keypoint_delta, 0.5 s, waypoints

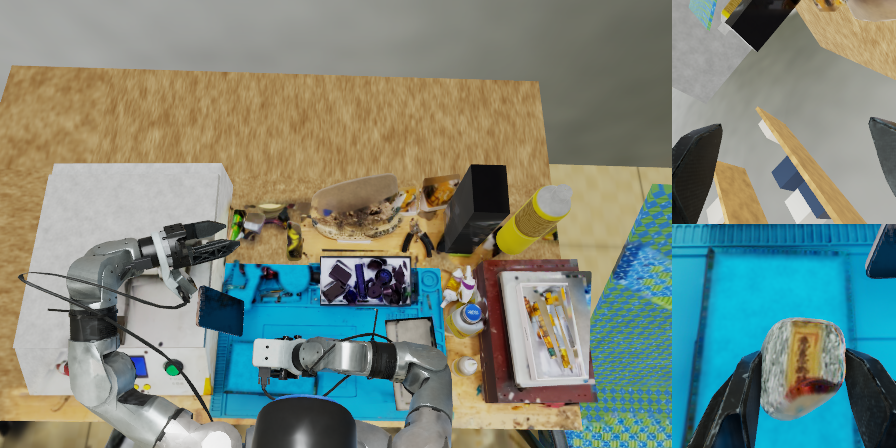R -129 1014 87, -67 74 2, 3 1 100, 41. L -175 764 261, 90 28 34, -44 66 61, 82. Camera 1034, 0 94 34, 100 0 0

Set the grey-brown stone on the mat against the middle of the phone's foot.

R499494501503502541500502458 L500500501499503501502497495
